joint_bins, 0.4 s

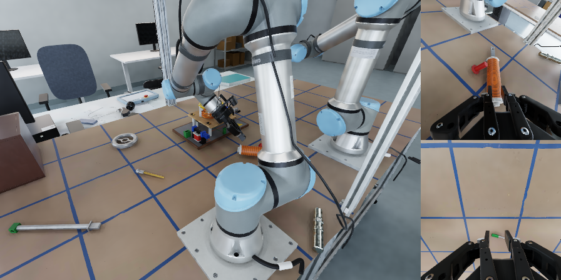R joints 77 -93 124 -128 -109 -105, 440 -425 158, 1 -34 -94, 100 3 0, 34. L joints -103 -109 -111 -89 63 129, 299 35 83, -66 -33 -68, -63 73 26, 23. Camera -235 641 579, 66 -52 -54, -63 -78 -1

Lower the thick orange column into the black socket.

128 128 128 128 128 128 98 125 126 122 137 126 125 182
